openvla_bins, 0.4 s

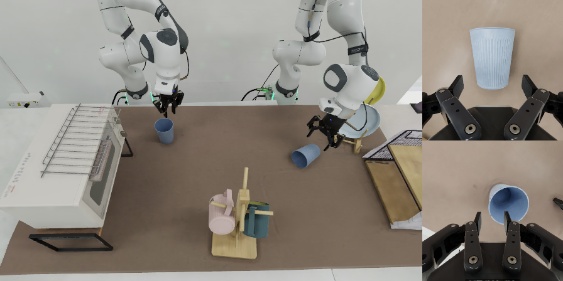R -182 -121 1043, -10 64 76, -77 44 -47, 39. L 452 13 1027, -23 70 68, -57 -66 49, 88. Camera 916, 1 -61 -80

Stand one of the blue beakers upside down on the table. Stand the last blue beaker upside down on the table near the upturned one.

128 128 128 128 128 128 116 128 127 128 128 128 128 255
